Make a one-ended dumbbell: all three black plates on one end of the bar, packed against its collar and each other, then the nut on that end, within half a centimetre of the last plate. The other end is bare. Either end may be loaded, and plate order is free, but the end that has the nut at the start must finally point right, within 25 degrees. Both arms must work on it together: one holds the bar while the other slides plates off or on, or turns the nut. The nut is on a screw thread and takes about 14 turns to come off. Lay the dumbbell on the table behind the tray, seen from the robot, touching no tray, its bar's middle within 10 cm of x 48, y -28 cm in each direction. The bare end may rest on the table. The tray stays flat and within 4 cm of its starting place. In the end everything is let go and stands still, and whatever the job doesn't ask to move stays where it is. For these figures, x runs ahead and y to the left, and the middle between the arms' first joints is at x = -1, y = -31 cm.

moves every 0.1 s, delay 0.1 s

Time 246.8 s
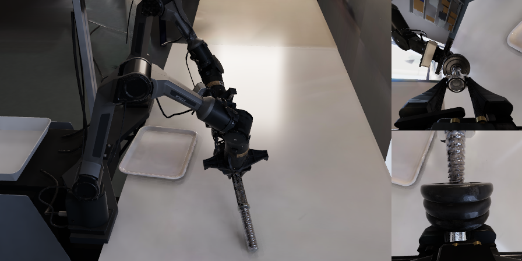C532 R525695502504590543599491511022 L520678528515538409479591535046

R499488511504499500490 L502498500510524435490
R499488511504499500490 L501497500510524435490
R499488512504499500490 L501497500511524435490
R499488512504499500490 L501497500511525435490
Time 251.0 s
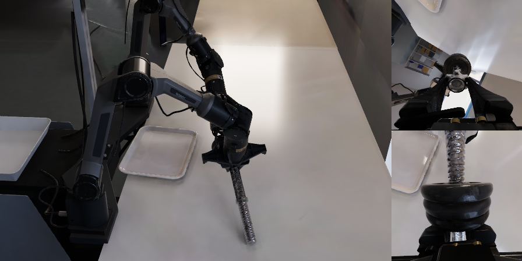C532 R524692507502588547599492512022 L518676533514537408583545532046

R503496495 L502503494500499500540
R503496496 L501504494501500500529
R503496499 L500505494501500500509
R503495501 L500505494
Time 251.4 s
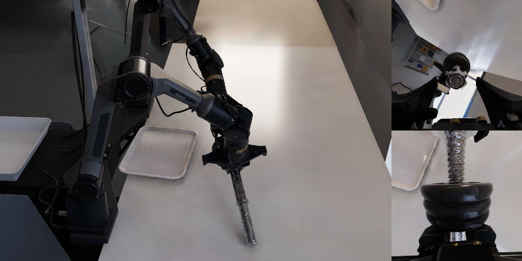C532 R524693505502589545599492513022 L519675532516536408583545532085

R503495501 L500505495
R503495501 L500504497
R503495502 L500503498497493521500
R503495502 L500502499493485541500
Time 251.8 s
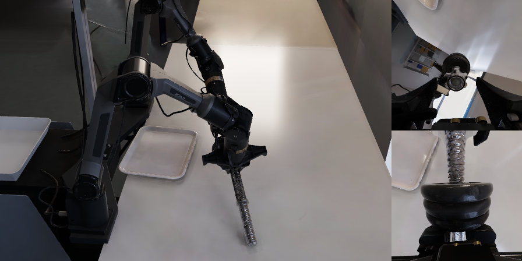C532 R524693505502589545599492513022 L519677531516537409581548534085

R503495501 L500501499491479557500
R503495501 L499499499489477562500
R503495501 L499500499489476564500
R503495502 L499500499489476564500
